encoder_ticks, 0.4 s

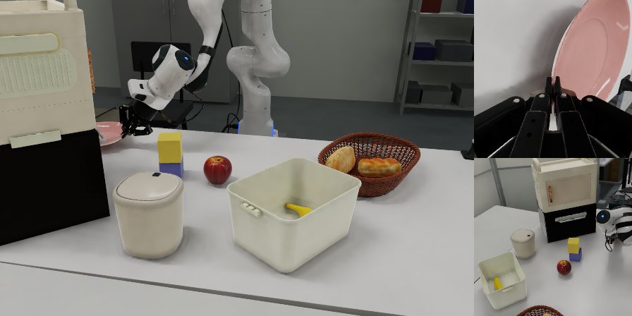R joints -11 7 -16 -134 -66 142 28, 456 -340 49, 0 -66 -75, -1 -75 66, 5. Camera 1601 358 542, -88 -24 -41, -27 96 0
1925,2125,1862,524,1295,3658,2365,5

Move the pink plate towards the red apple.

2032,1994,1965,417,1360,3500,2444,0
